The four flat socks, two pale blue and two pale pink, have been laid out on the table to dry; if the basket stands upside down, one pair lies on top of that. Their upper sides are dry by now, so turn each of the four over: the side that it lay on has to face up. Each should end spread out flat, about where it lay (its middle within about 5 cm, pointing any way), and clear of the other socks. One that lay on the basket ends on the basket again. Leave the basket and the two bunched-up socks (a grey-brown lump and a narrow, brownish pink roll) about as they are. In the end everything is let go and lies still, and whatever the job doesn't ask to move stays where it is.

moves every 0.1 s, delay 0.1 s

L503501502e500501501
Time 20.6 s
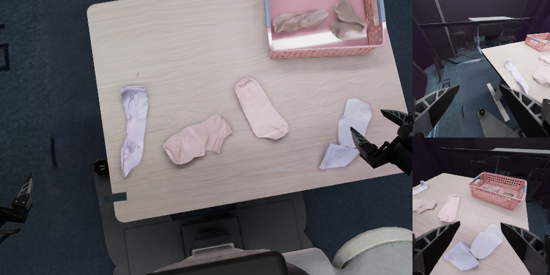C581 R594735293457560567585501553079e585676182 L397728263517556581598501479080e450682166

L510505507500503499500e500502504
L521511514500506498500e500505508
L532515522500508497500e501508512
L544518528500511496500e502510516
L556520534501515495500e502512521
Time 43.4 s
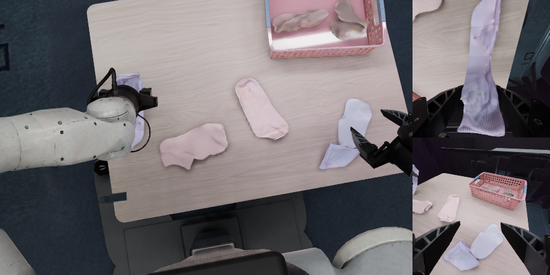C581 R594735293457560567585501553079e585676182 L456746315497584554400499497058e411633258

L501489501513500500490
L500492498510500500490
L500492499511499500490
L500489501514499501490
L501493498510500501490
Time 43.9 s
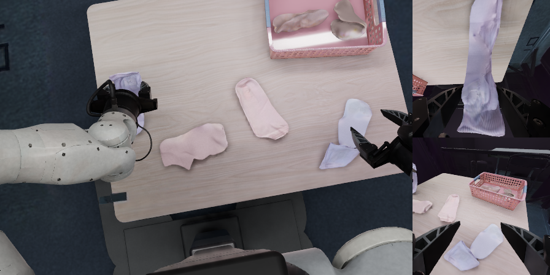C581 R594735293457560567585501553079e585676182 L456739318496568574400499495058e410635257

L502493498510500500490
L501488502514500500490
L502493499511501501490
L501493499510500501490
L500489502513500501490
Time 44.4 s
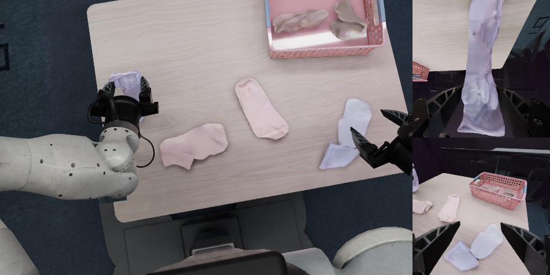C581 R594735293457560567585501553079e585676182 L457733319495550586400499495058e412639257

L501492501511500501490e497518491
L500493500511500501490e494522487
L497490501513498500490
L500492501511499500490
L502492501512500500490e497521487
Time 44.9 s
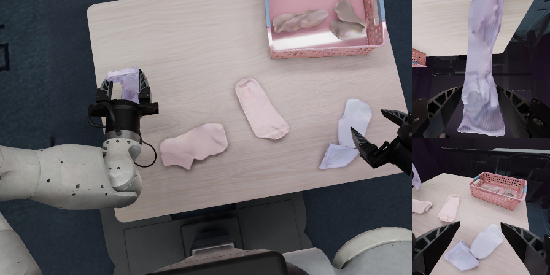C581 R594735293457560567585501553079e585676182 L458726321495526596400499495058e412648254

L501489502514500500490e495526481
L496494500510498500490
L498492501511499500490
L500488503514499500490e501523484
L500493501511499500490e499523481
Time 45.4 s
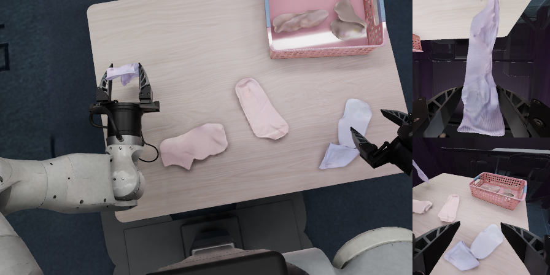C581 R594735293457560567585501553079e585676182 L458719323495504600400500495058e412655250

L496500499504498500490
L498502499
hold
hold
hold
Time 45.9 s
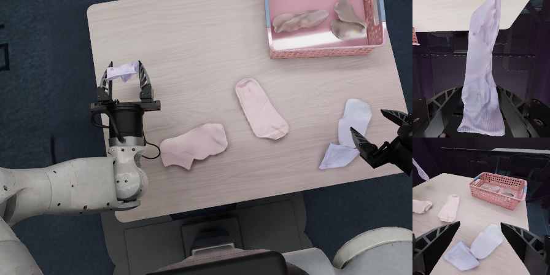C581 R594735293457560567585501553079e585676182 L457719323494500600400500494058e412660246

hold
hold
hold
hold
hold
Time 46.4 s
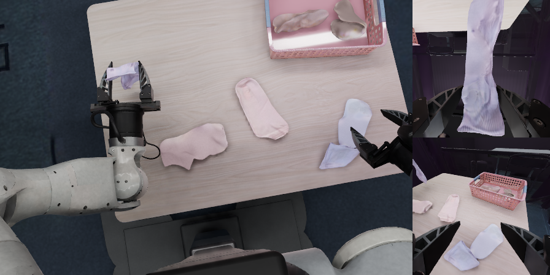C581 R594735293457560567585501553079e585676182 L457719322494500600400500494058e412661244

L500514489496500500490e499505495
L501547458486500500490e497515482
L504580420474500499490e495525466
L507592393468500498490e495528457
L509578392470500497490e496523458
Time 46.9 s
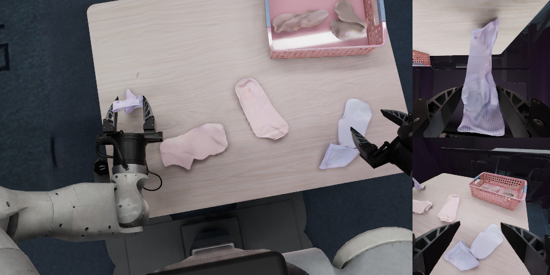C581 R594735293457560567585501553079e585676182 L458746296493530595400499493058e411666237

L507549422479500497490e497514470
L504520465491500498490e498505486
L502504493
hold
hold
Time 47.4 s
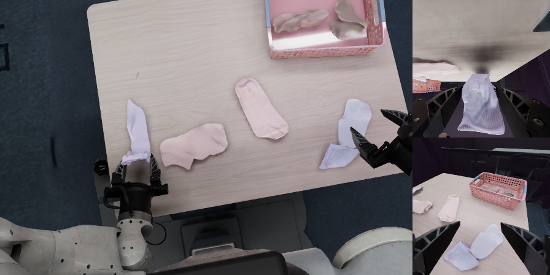C581 R594735293457560567585501553079e585676182 L460758276494547588400500493058e410671227

hold
hold
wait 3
L500499500500500500519
L500499500500500500519
L500500500500500500516
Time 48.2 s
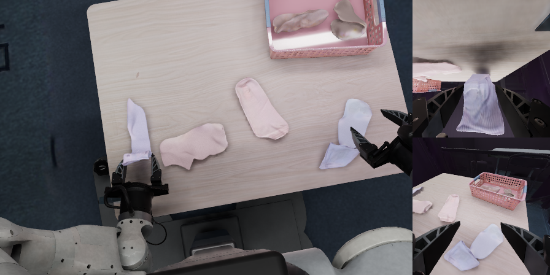C581 R594735293457560567585501553079e585676182 L460758276495547588400500494073e410671227

hold
hold
hold
hold
L500496495
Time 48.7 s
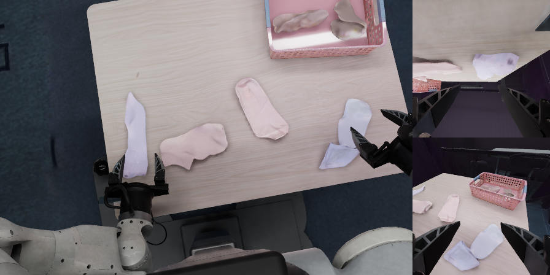C581 R594735293457560567585501553079e585676182 L460758276494547588400500494075e409671226

L500492490
L500492487
L501492486e490499477
L501493489e491500474
L499494488
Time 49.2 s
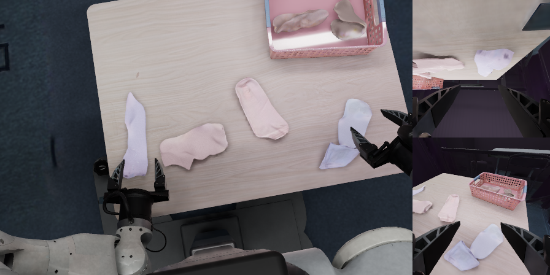C581 R594735293457560567585501553079e585676182 L460754271494547588400500494075e407670221

L501492489
L501492487
L501492487e493497480
L501494489e494498479
L498498493
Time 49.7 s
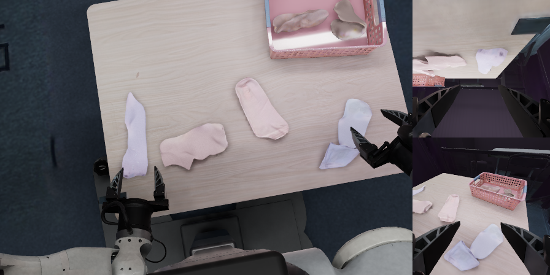C581 R594735293457560567585501553079e585676182 L461750266494547588400500494075e405669215

L500499498
hold
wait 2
L466492526506496507500e493491502
L399469573518488521500e482475505
L414472562516490518500e485480504
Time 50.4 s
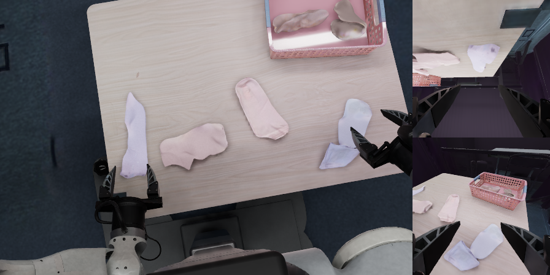C581 R594735293457560567585501553079e585676182 L444745278483536592402489486075e402667213

L430469547513491514500e489483503
L466484522506496506500e495492501
L480490513504497503500
hold
hold
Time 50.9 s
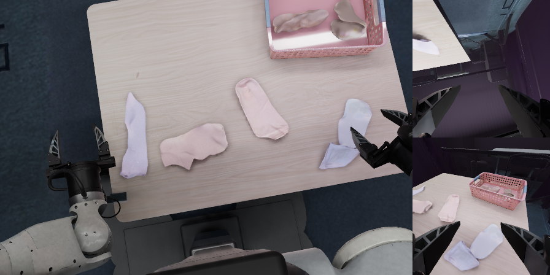C581 R594735293457560567585501553079e585677184 L426738290472523593405480477075e398661214

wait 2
R496504503499498500500e503502505
R486516511496491498500e510508519
R477529522492483494500e519513538
R478534531490477490500e526514555
R489533534488474485500e530509566
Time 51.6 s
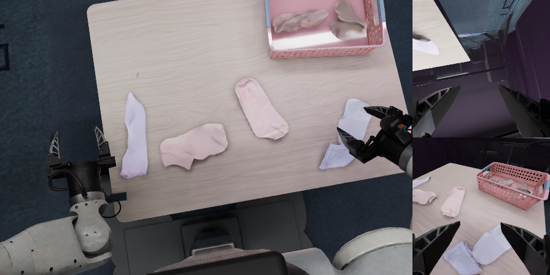C581 R586747297450571549572503569079e591679195 L426738290472523593405480477075e398661214

R510527534486475479500e531502571
R532517533487479475500e529493569
R548505530489484475500e525486560
R551497523491489478500e520484546
R538492517495495486500e512488529
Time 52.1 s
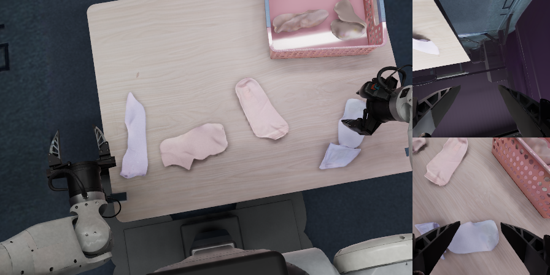C581 R601757308474596512544501590079e602678223 L426738290472523593405480477075e398661214

R518493509498498494500e505494513
R505497504
hold
hold
hold
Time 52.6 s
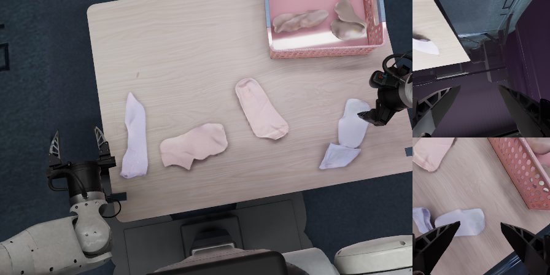C581 R604756310477597511543500590079e604676228 L426738290472523593405480477075e398661214

hold
R501506500500500500461
R501512501500500500461
R500515502500500500474
R498514503501500500493
R498513504
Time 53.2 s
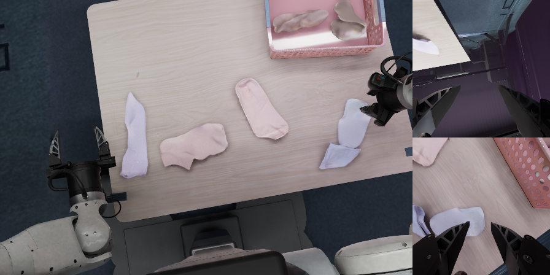C581 R605761310477597511543500590041e603677230 L426738290472523593405480477075e398661214

R498512502e501498507
R499511502500499501500e502497507
R503509502
R502507504
R500506503
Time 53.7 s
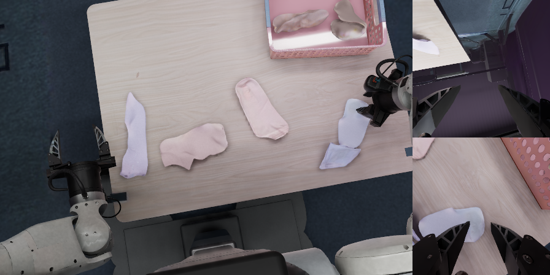C581 R605767311477597511542500591041e602677232 L426738290472523593405480477075e398661214

R498506502
R498506501
R498504501
R498502501500500500460
R498501501500500500460
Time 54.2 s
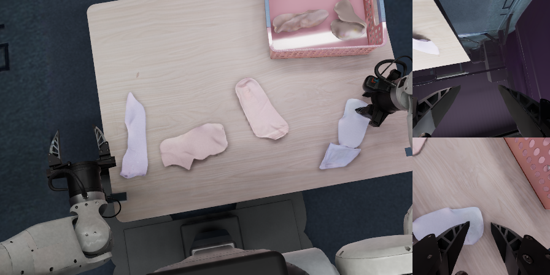C581 R605769311477597511542500591018e602677233 L426738290472523593405480477075e398661214

R499501501500500500474
R499501500500500500492
R498501500500500500492
R499501500500500500493
R499494500
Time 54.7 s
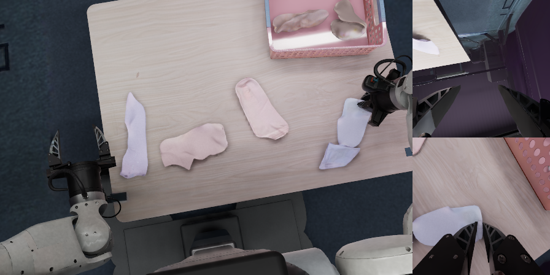C581 R605769311477597510542500591009e602677233 L426738290472523593405480477075e398661214

R500488500
R501485499
R503487499
R502493499
R502497499
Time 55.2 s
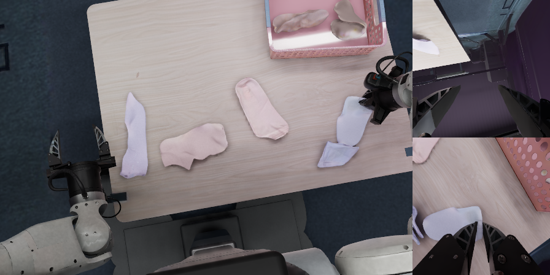C581 R604764312477597511542500591009e603676232 L426738290472523593405480477075e398661214

hold
hold
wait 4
R500501500501500500493e500501497
R500502502504500498493e500502493
R500504504508499496493e499503486
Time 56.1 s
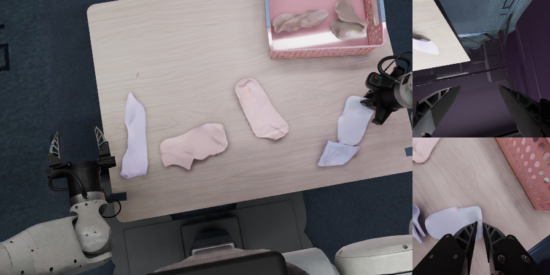C581 R605763312478597513542497591009e603676229 L426738290472523593405480477075e398661214

R500505503511499494493e498504479
R499504502513498493493e498504473
R499500502516498492493e497503468
R499493502518498491493e497501463
R498485500520498491493e497498459
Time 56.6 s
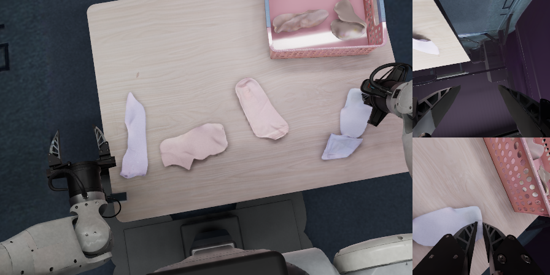C581 R606760318492590544536461585009e603677215 L426738290472523593405480477075e398661214

R498477499521498491493e497495457
R498469496521498491493e497492456
R497461494522499491493e496488456
R496455493522499491493e496485458
R495452490520498492493e496483461
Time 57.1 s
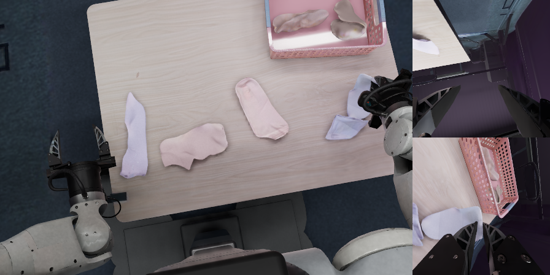C581 R606740320503567574526427564009e602673198 L426738290472523593405480477075e398661214

R495451489518498493493e496482465
R494454489516498494493e496483470
R494461490514499495493e497484476
R495470491510499496493e497488482
R497483493505499498493e498492489
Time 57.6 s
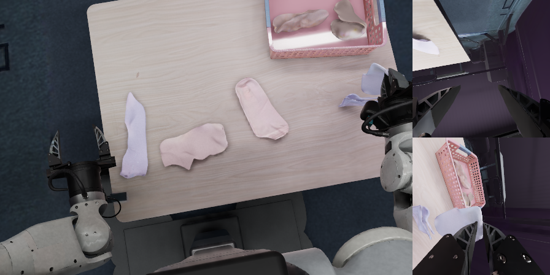C581 R603717317507542591515410541009e601666185 L426738290472523593405480477075e398661214

R499494497e499497495
hold
hold
hold
hold
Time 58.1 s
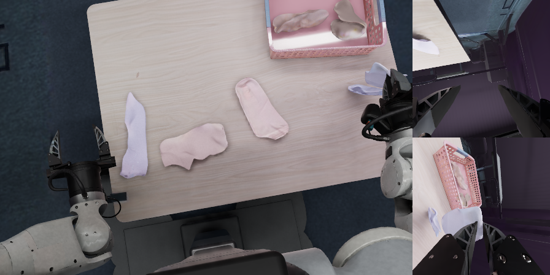C581 R603716316506541591515410540009e600664183 L426738290472523593405480477075e398661214

hold
hold
hold
hold
hold
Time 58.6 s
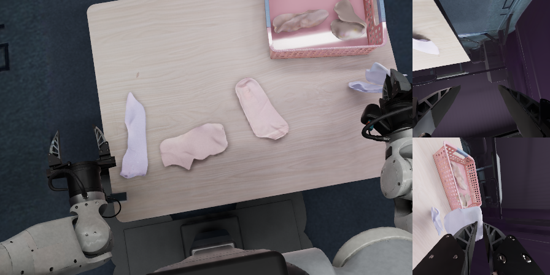C581 R603716316506541591515410540009e600665183 L426738290472523593405480477075e398661214

hold
hold
hold
hold
R494510484e493496489
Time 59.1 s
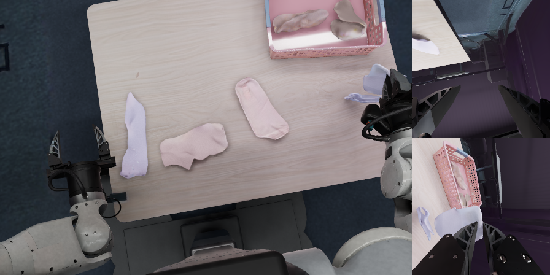C581 R603716316506541591515410540009e598663180 L426738290472523593405480477075e398661214

R481530448497500500493e477486466
R469544417493500502493e463475449
R475535425494502503493e466474456
R490517460496502502493e482484478
R498504488
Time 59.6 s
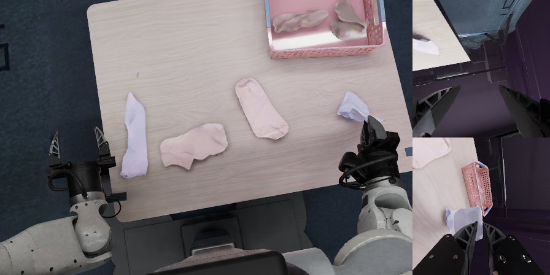C581 R593728291506545589517412544009e589657168 L426738290472523593405480477075e398661214

hold
hold
hold
hold
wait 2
R498511494499501501493e499501500
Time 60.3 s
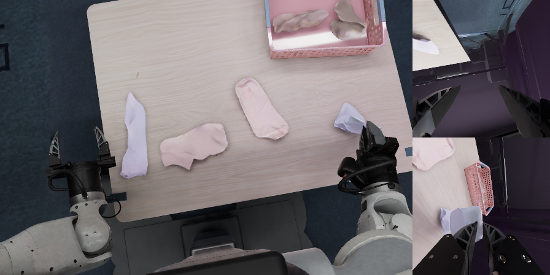C581 R593729290506546589517412544009e588657167 L426738290472523593405480477075e398661214

R492536479497501502493e500503502
R485563460494501503493e501505504
R481574447492500503493e502507505
R481564447492499501493e502506505
R486541462494499500493e501504504
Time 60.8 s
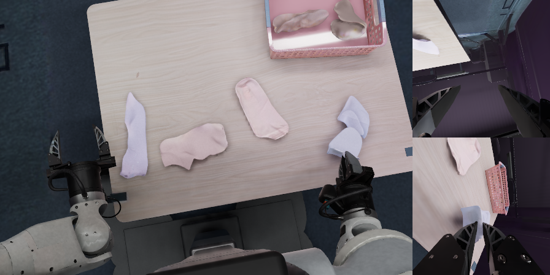C581 R585757268504555583521418553009e588658168 L426738290472523593405480477075e398661214

R494516485e501502502
R499503499
R500500502
hold
hold
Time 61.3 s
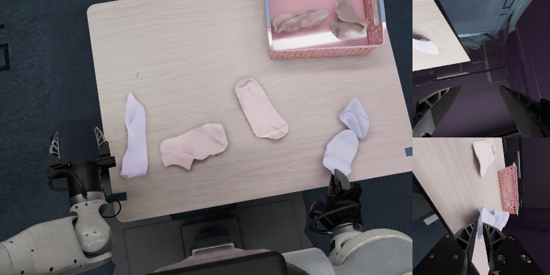C581 R584759266504556583521419554009e588659168 L426738290472523593405480477075e398661214

hold
hold
hold
hold
hold
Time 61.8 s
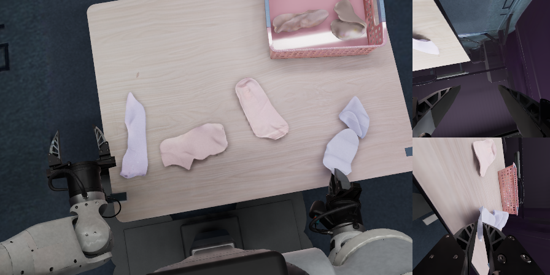C581 R584759266504556583520418554009e588659168 L426738290472523593405480477075e398661214

hold
R500500500500500500533
R500500500500500500533
R500500500500500500524
R500500500500500500506
hold
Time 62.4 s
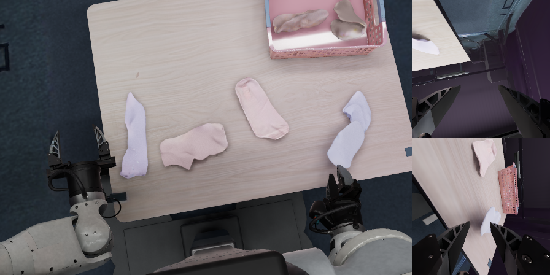C581 R584759266504556583520418554040e588659168 L426738290472523593405480477075e398661214

hold
hold
R499495497
R498490494
R498487491
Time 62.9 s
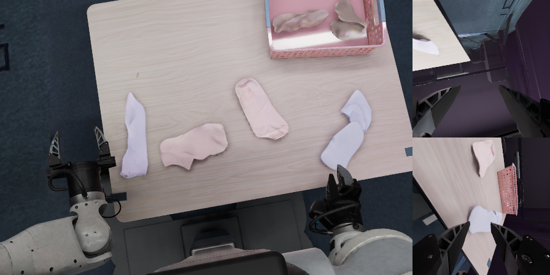C581 R583757266504555583520418554040e589657168 L426738290472523593405480477075e398661214

R499487490
R498487490
R498488490
R499490492
R499490492
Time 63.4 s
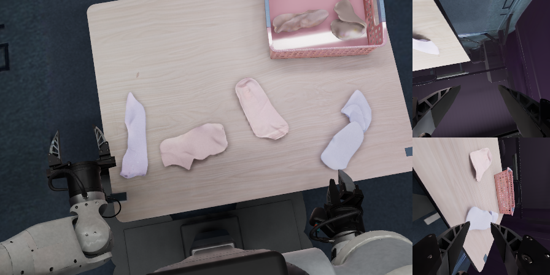C581 R582751262504556583520418554040e589650164 L426738290472523593405480477075e398661214

R498488492
R498488490
R498488490
R498487490
R498487491
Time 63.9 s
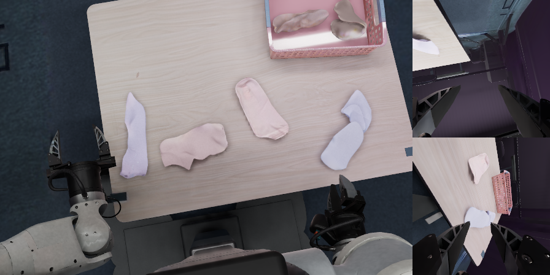C581 R580745259504555583520418554040e589645162 L426738290472523593405480477075e398661214

R499490492
R500495495
R501498497
hold
hold
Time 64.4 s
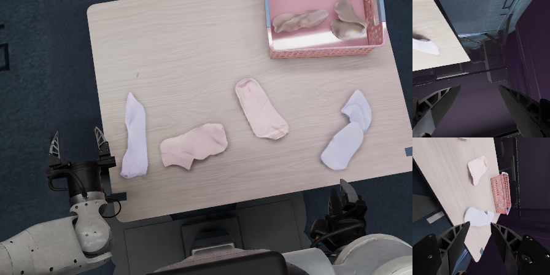C581 R580743256504556583520418554040e589643161 L426738290472523593405480477075e398661214

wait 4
R498501502e501502501
R492504507499498501500e503506504
R482508515498496502500e506513507
R474509523497494502500e508519512
R466510529497492502500e510524516
R461509534496490502500e512529521
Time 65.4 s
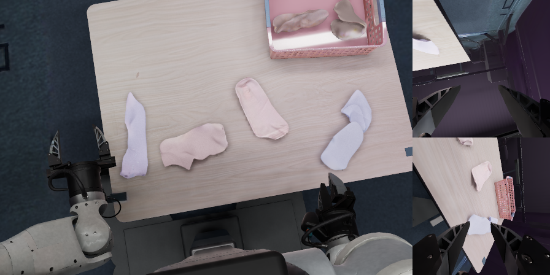C581 R569748264496562579517423561040e592650166 L426738290472523593405480477075e398661214

R457507538496489502500e514531526
R456503540496489501500e515533531
R457501540495488499500e515533536
R459497540495487497500e515532540
R463493538495488496500e515530544
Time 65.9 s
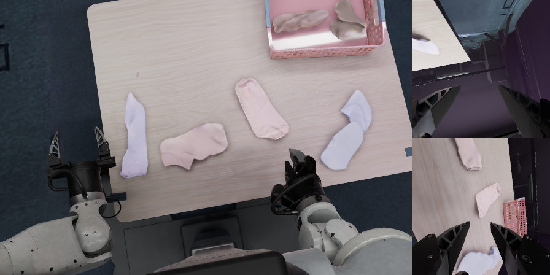C581 R550752278483571569505431572040e598663180 L426738290472523593405480477075e398661214

R468490536496489494500e515526548
R475487534496489492500e514521550
R483485531496491491500e514516551
R490482528496493491500e513511551
R496481525496494490500e513506550
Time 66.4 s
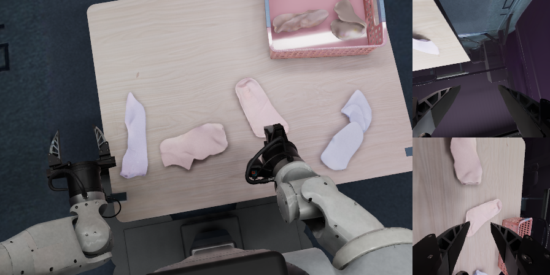C581 R539747290485582555483443581040e604672204 L426738290472523593405480477075e398661214

R503480523497495489500e512501548
R507480519497497489500e511497545
R511481517497499490500e510494541
R512481515498500491500e509492536
R514482512498501492500e508490530
